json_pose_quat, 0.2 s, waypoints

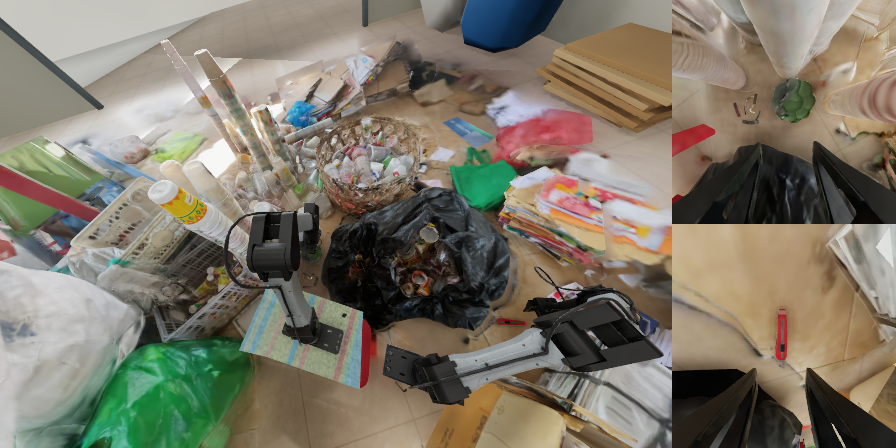R 266 -552 102, -13 9 -99, -96 -26 10, 50. L 306 314 194, -4 28 -96, 100 4 -3, 55. Camera 56 0 966, 43 26 -87, 29 -95 -14
{"right": {"position": [0.266, -0.552, 0.102], "rotation": [0.002, 0.790, -0.608, -0.080], "gripper": 0.050}, "left": {"position": [0.306, 0.314, 0.194], "rotation": [0.110, -0.687, -0.713, -0.088], "gripper": 0.055}}

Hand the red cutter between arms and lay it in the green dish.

{"right": {"position": [0.264, -0.555, 0.101], "rotation": [0.007, 0.786, -0.613, -0.084]}, "left": {"position": [0.309, 0.316, 0.202], "rotation": [0.113, -0.684, -0.713, -0.100], "gripper": 0.056}}
